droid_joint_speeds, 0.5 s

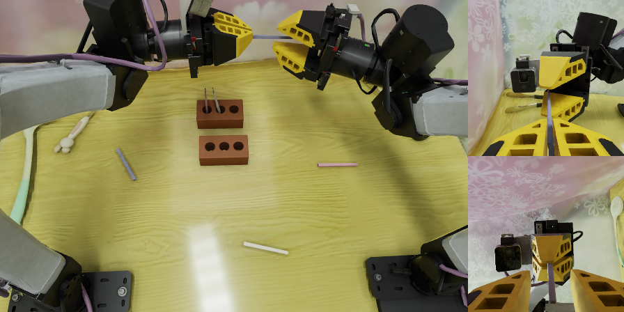R joints 19 90 39 57 -50 104, 337 -58 254, 36 93 6, -14 12 -98, 30. L joints -24 98 56 42 62 -7, 336 2 263, 7 -100 0, -99 -7 13, 4. Camera -44 45 634, 43 -4 -90, -5 -100 2

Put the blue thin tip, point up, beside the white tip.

[0.00, 0.01, 0.00, 0.02, -0.01, 0.01, 1.00, 0.00, 0.00, 0.00, 0.00, 0.00, 0.00, 1.00]
